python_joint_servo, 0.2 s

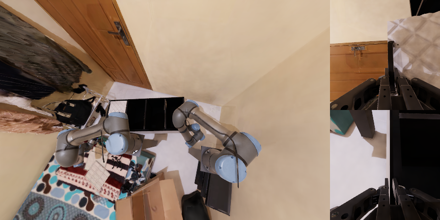R joints -40 -204 -105 58 113 -49, 229 -75 342, -10 49 -87, 98 20 0, 11. L joints 25 -188 -45 -131 44 275, 98 861 553, 95 -32 5, 6 3 -100, 13. Camera 71 -20 1598, 31 15 -94, 18 -98 -10
right.servo_j([-0.702, -3.557, -1.831, 1.013, 1.977, -0.850])
right.gripper.move(0.011)
left.servo_j([0.440, -3.289, -0.785, -2.283, 0.765, 4.797])
left.gripper.move(0.013)

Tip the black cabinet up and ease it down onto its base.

right.gripper.move(0.010)
left.servo_j([0.438, -3.282, -0.793, -2.286, 0.769, 4.796])
left.gripper.move(0.000)
